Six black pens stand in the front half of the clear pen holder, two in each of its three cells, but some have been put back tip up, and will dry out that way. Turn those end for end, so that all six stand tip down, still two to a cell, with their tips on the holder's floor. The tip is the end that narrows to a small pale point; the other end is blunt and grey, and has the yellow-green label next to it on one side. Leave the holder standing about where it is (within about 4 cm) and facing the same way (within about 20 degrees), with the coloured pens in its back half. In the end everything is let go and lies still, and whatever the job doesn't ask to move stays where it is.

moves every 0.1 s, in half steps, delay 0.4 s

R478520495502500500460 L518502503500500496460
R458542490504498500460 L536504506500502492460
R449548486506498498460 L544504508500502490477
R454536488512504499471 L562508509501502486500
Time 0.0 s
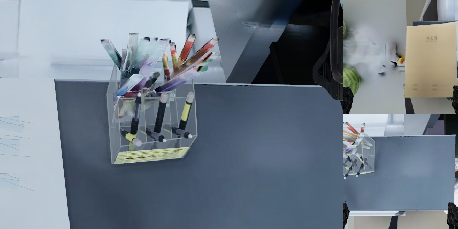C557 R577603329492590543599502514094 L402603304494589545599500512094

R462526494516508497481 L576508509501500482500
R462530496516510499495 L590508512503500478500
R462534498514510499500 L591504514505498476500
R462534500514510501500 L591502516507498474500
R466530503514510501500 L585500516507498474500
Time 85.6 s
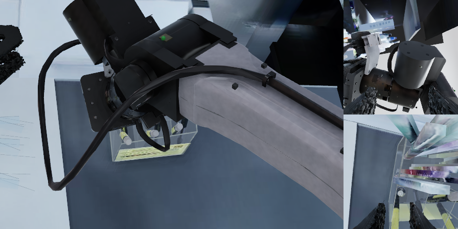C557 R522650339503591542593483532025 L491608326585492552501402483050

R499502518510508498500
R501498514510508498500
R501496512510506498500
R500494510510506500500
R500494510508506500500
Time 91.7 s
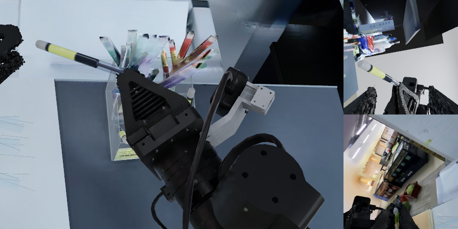C557 R515611325444503583538590523007 L490608326585492552501402483050

R499474488513500533494
R499480488511500530494
R495488488511498529494
R499486488509498522494
R503480488509498518494
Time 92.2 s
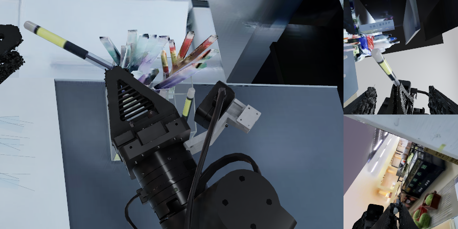C557 R512611325448488584522594527007 L490608326585492552501402483050

R505476488507496514494
R503484488506496510494
R499494488504494504494
R498498490502494502494
R496500490502494502494
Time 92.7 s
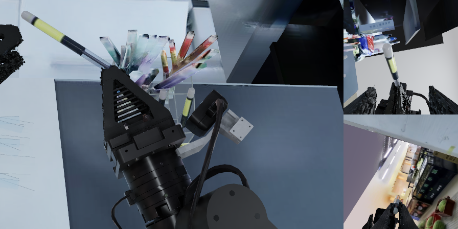C557 R512611325451480585512595529007 L490608326585492552501402483050

R496500490502494502494
R496500490502494500494
R496500490502494500494
R496502490502494500494
R496502490502494500494
R496502490502494500494
R496502490502494500494
R496502490502494500494
R496500490502494500494
R496498492
R496494494
R496494494
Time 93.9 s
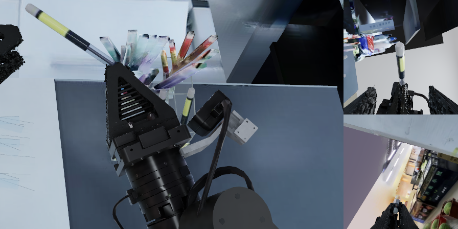C557 R512609325452478585509595530007 L490608326585492552501402483050

R496494494
R496494494
R496494494
R496494494
R496494494
R496494494
R496494496 L503498514
R498494496 L507494526500502498500
R498494496 L512490539
R498494496 L516488547500502496500
R498494496 L514488547
R498496496 L509490532
R498494496 L507490530
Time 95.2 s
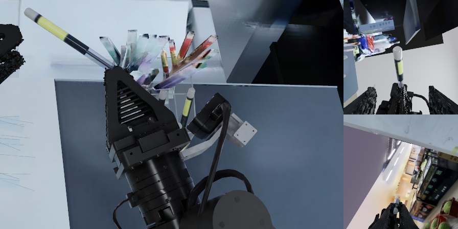C557 R512610324452478585509595530007 L491608327585492552501401483050

R498494496 L505488528
R498494496 L507488532
R498494496 L507490528
R498494496 L507492526500502498489
R498496496 L507494526500502498489
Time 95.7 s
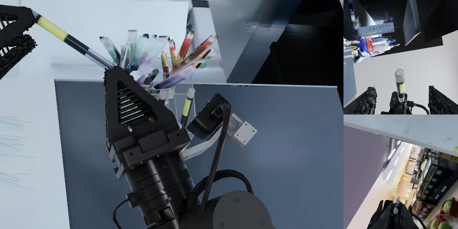C557 R512610324452478585509595530007 L493608332585491552500401484050

R498496498 L505498524498502498493
L505500522
L503500520
L503498518
L503498518
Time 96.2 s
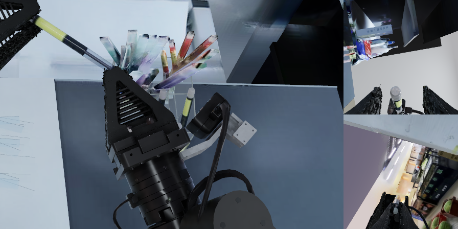C557 R512610324451477584509595531007 L493606334585490552499401483040

L503498516
L503498516
L503500514
L503500514
L503500514
L503500514
L503500514
L503498512
L504498504
hold
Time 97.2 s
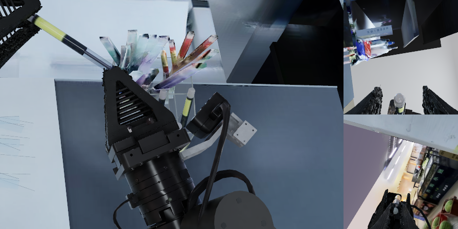C557 R512609324451477584508595531007 L493606336585490552498401484040

hold
hold
L502498498500502500460
L502498500500500500460
L502498500500500500484
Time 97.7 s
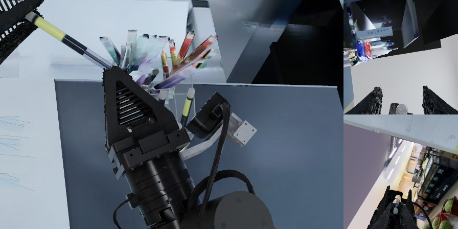C557 R512609324451477584508595531007 L494606338584490553498401484040

L500498500500500500492
L500498500500500500492
L500498500500500500492
R500500500500500500520
R500500500500500500520
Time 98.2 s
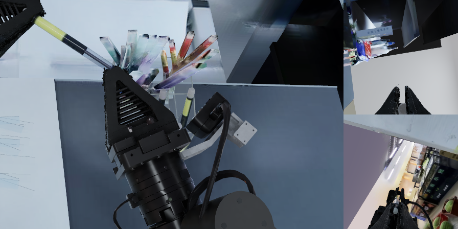C557 R512609324451477584508595531007 L494606338585490552498401484008

R500502500500500500515
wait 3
R515506485
R529510469
R556514458502498492500 L506494504504500508493
R574516459503496484500 L512488511505498516493
R555524476501498480500 L512492509505498516493
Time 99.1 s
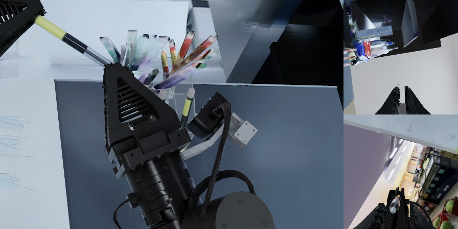C557 R512609324451476584508595531025 L494606338585490552498401484008

R542540496502492464500 L519492513507498528493
R534562511500486446500 L525492515510496542493
R539574514503480434500 L533484519514494553493
R534568501505472434500 L541488516515494559493
R512582495499462432500 L542508512513490563493
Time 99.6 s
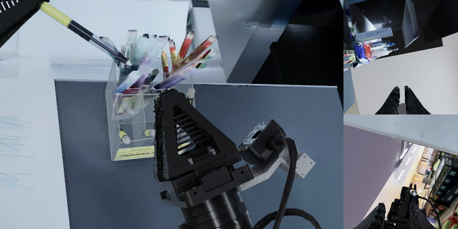C557 R525604315450468581503592539025 L495603340585492552502402481008

R502588490495458432500 L537524514511488567493
R499572480501454438500 L537542516509486568493
R499552474506454444500 L537558520507484570493
R497540472512454446500 L537574518507484572493
R499534476514456449500 L537578516507484574493
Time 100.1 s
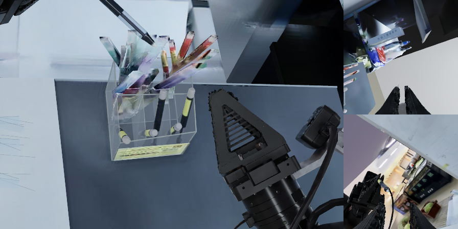C557 R539610321442479579531583546025 L503593344585506553526408469008

R501532476516458449500 L536578512509484574493
R503534478518462449500 L534574507511486573493
R503538480518464451500 L530578503513486573493
R503544480516466451500 L530582503513486573493
R505550480514470453500 L528588501515486573493
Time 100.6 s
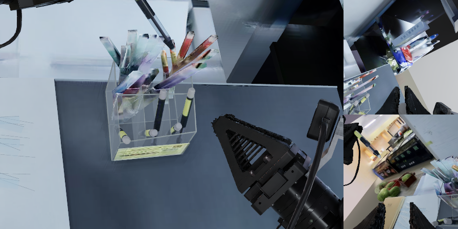C557 R544620320425500566549568555025 L513593346576528559556426463008

R505552478512472452500 L526588499515486573493
R501542478507478466500 L510574498509488558493
R499538476505480470500 L504568500510488552493
R501536478505482470500 L498560500510488546493
R503530484505484472500 L502554500510490542493
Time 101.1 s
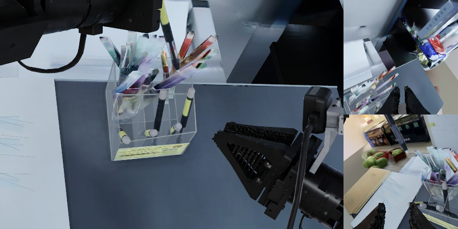C557 R547626320417519553555542572025 L524601346561545565578453460007

R505528486505486468500 L506554496508492538493
R505530486503488468500 L504550494506494534493
R505528486501488470500 L500546496507494532493
R503522488499490476500 L496538498505494526493
R501522486499488474500 L496536498505494524493
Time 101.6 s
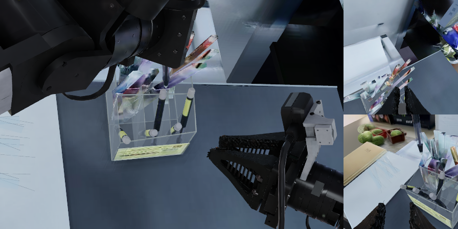C557 R547632318416530545553526581025 L528608346548553570588473461007

R501524486501486468500 L498536496503494524493
R501520486501488470500 L498534496503494522493
R501518488499488472500 L500534494503496522493
R503516486497490474500 L496534494501496520493
R503512488495494482500 L496532496501496520493
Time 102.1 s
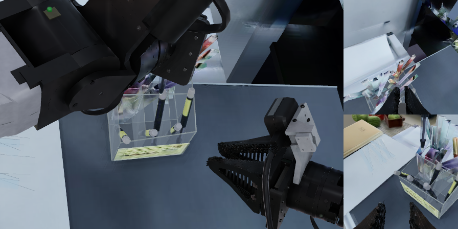C557 R548636318419542542551512585025 L530612345541555572591483461007

R503510488490496490500 L494528496501496518493
R501508488488498495500 L494528496501498516493
R499504488488500497500 L494528496501498516493
R499502488488500499500 L494528494501498516493
R499500488488500499500 L494528494501498516493
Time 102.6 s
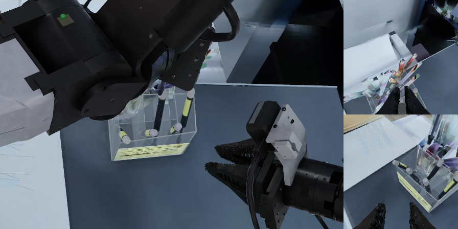C557 R548639318425553540545496589025 L531614345538556573592488462007

R499500488488500499500 L494528494499498514493
R499500488490500500500 L494528494499496514493
R499500488490500500500 L494528494499496514493
R497500488488500501500 L494528494499496514493
R497500488488500501500 L496528494499498514493
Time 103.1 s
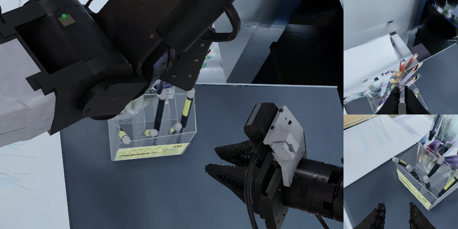C557 R548639318425554539544496590025 L531614345538556574592489462007

R497500488488500501500 L496528494499498514493
R497500488488500501500 L496526496499498514493
R497500486488500501500 L494526496499498512493
R497500488488500501500 L494524498499498512493
R499500488490500502500 L496522498499498512493
R498502490490500500500 L496522498499498512493
R498502490490500500500 L496522496500498510493
R498500492490500500500 L496520496500498510493
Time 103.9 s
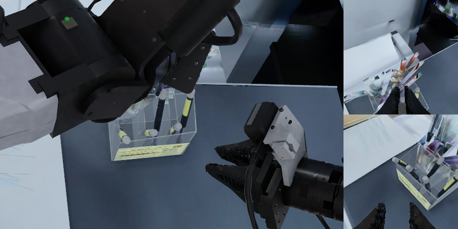C557 R548639318426554539544496590025 L531614345537556574592490462007

R498500492492500502500 L496518496500500510493
R498502492492500502500 L496518496500500510493
R498502490492500502500 L496518496500498510493
R498502490490500502500 L496518496500498510493
R498502490490500502500 L496518496500498510493
